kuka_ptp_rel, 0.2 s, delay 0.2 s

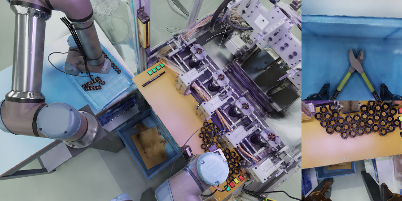R joints 90 -97 149 -142 -90 190, 289 -119 354, -1 0 -100, -17 -99 0, 88. L joints 138 -22 121 -190 -90 -230, 183 661 11, -1 0 -100, 99 17 -1, 88. Camera 175 -14 1178, 16 23 -96, 83 -56 0

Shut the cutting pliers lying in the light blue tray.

R: GRIP(87.6)
L: PTP_REL {A1 -0.07, A2 0.59, A3 -0.26, A4 -0.33, A5 0.00, A6 -0.07}
L: GRIP(87.4)
